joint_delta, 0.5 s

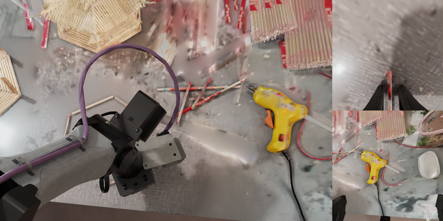R joints -14 75 90 -79 -7 -11, 273 -278 307, 45 1 -89, -2 -100 -3, 90. L joints -35 93 40 -31 4 31, 204 74 14, 5 -12 -99, -92 -39 0, 15. Camera 9 -8 867, 35 3 -94, 2 -100 -3

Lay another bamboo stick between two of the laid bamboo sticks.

L503573702356490356496
